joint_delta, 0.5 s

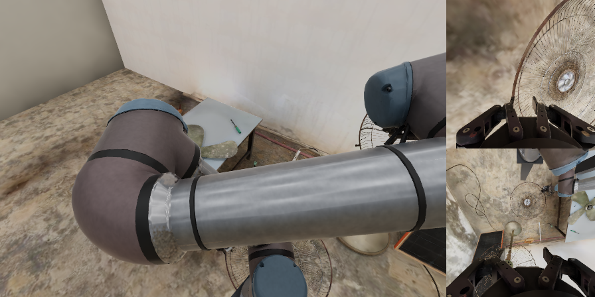R joints 46 -126 111 -93 -71 -41, 368 -360 1234, 45 1 -89, 0 100 1, 88. L joints 14 45 71 -230 -92 55, 195 24 135, 6 -40 -92, 75 -59 30, 45. Camera -160 -294 1580, 48 50 -72, 72 -70 0

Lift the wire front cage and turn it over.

L464543449504506502501
